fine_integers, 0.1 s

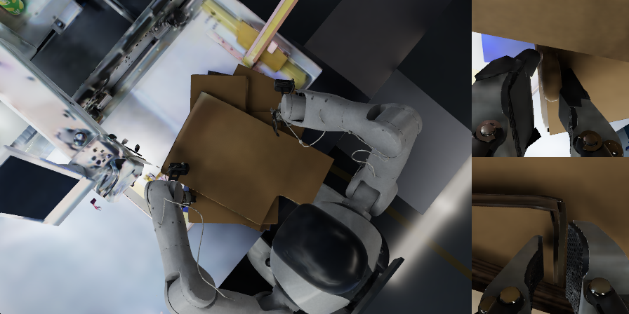R 352 -283 84, 9 6 -99, -78 -61 -11, 13. L 422 160 85, -24 -2 -97, -77 -61 20, 10. Camera 349 -16 1540, 3 -4 -100, -77 -64 0
35221,-28313,8355,-27429,13332,-834,1318,42194,16006,8488,26910,-13292,-3152,1007

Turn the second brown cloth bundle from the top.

35071,-28125,8138,-27407,13284,-729,0,42185,15999,8471,26903,-13288,-3152,0
